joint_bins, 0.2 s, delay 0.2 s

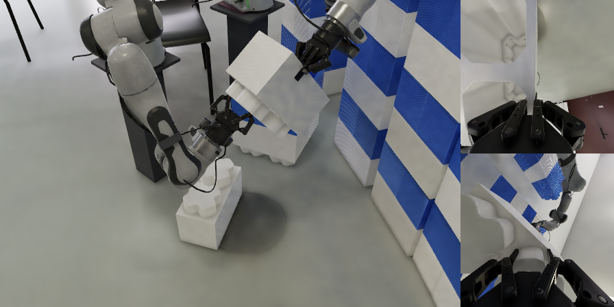R joints -45 86 14 -92 63 62 56, 443 -255 575, 15 76 63, -77 -31 56, 69. L joints -7 47 -29 -90 -42 135 -75, 577 -185 673, -19 -73 -65, 98 -21 -4, 11. Camera 1208 -1091 1353, -53 52 -67, 72 69 -4

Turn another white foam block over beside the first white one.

128 128 128 128 128 127 128 42 128 128 128 128 128 128 128 0
